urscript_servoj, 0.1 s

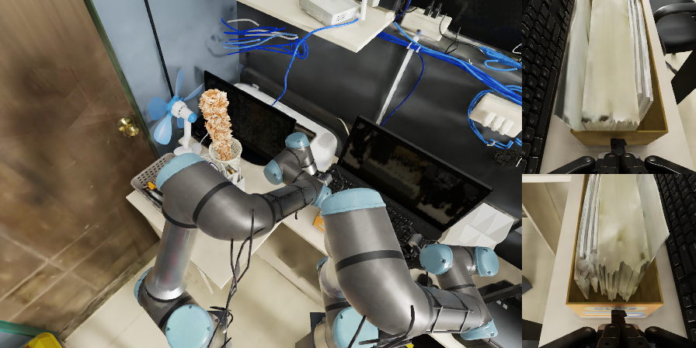R joints 6 -99 138 -106 -69 43, 253 -431 77, 33 39 -86, 76 -65 -1, 0. L joints 48 -61 99 -128 -120 -92, 456 -196 75, -33 -37 -87, -76 65 1, 0. Camera -97 48 1086, 57 -1 -82, 1 -100 2
servoj([0.1046, -1.7347, 2.4053, -1.8576, -1.2008, 0.7468]) # right
rq_move(255) # right
servoj([0.8317, -1.0727, 1.7262, -2.2344, -2.0938, -1.6016]) # left
rq_move(254) # left

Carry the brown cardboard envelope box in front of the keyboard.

servoj([0.0767, -1.8126, 2.3198, -1.7016, -1.2215, 0.7235]) # right
rq_move(134) # right
servoj([0.8531, -1.1347, 1.6706, -2.1114, -2.0788, -1.5741]) # left
rq_move(132) # left
